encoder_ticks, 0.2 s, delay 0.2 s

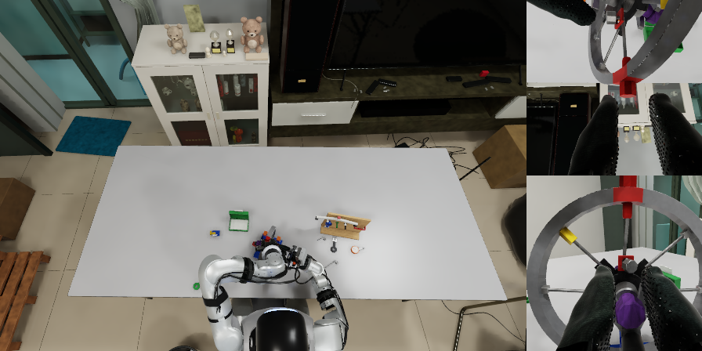R joints -2 -22 20 11 37 -17 51, 286 -12 144, 41 88 26, 91 -40 -7, 19. L joints -121 36 -103 -31 13 25 -71, 290 18 228, 65 10 -76, -12 99 3, 21. Camera 28 42 1169, 49 -1 -87, -1 -100 0
2021,1802,2277,2175,2470,1858,2627,19,674,2457,878,1690,2196,2338,1236,21

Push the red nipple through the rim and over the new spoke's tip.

2069,1762,2243,2184,2508,1818,2697,19,611,2549,996,1742,2050,2262,1175,21
